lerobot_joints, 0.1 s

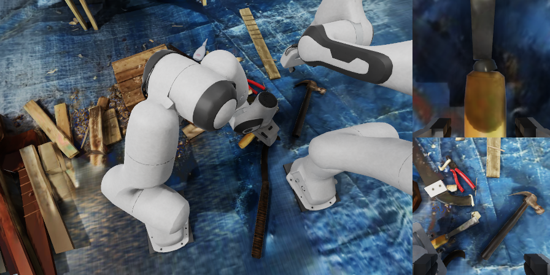R joints 0 -39 1 -158 -1 120 44, 330 -312 316, 1 -2 -100, 2 -100 2, 78. L joints -43 30 -16 -134 25 160 23, 231 -135 30, 1 1 -100, -85 -52 -1, 58. Camera -132 171 970, 39 -9 -92, -25 -97 0
{"right_j1.pos": -0.5, "right_j2.pos": -39.3, "right_j3.pos": 0.8, "right_j4.pos": -158.5, "right_j5.pos": -0.6, "right_j6.pos": 119.7, "right_j7.pos": 44.4, "right_grip.pos": 99, "left_j1.pos": -42.7, "left_j2.pos": 29.8, "left_j3.pos": -16.1, "left_j4.pos": -133.6, "left_j5.pos": 25.2, "left_j6.pos": 160.5, "left_j7.pos": 22.7, "left_grip.pos": 74}

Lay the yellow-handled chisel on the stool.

{"right_j1.pos": -0.5, "right_j2.pos": -39.3, "right_j3.pos": 0.8, "right_j4.pos": -158.5, "right_j5.pos": -0.6, "right_j6.pos": 119.7, "right_j7.pos": 44.4, "right_grip.pos": 100, "left_j1.pos": -43.2, "left_j2.pos": 32.4, "left_j3.pos": -15.6, "left_j4.pos": -131.4, "left_j5.pos": 25.6, "left_j6.pos": 161.1, "left_j7.pos": 22.6, "left_grip.pos": 76}
